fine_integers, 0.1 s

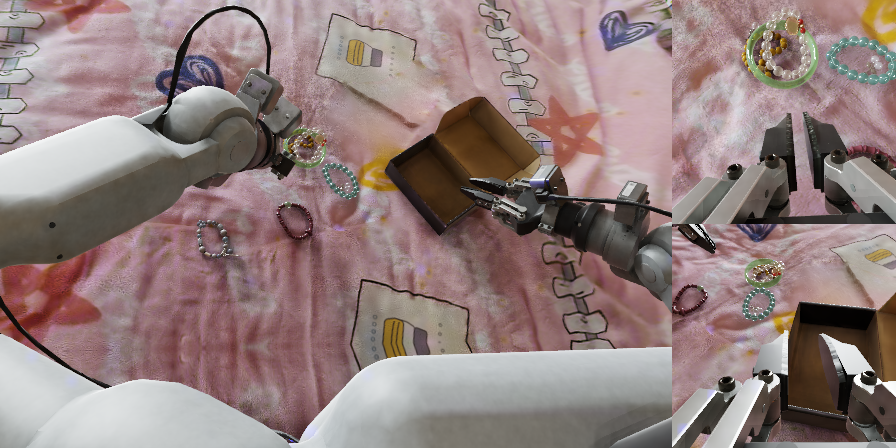R 443 -176 156, 62 62 -49, 71 -71 0, 24. L 517 104 95, 40 -36 -84, -62 -79 4, 7. Camera 14 207 873, 44 -20 -87, -8 -98 18
44269,-17613,15602,-22317,-9257,-13097,2375,51729,10415,9487,26765,-9052,7546,716

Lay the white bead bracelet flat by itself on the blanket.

44270,-17625,15598,-22320,-9271,-13122,2428,55254,9694,9493,25135,-11916,7370,1176
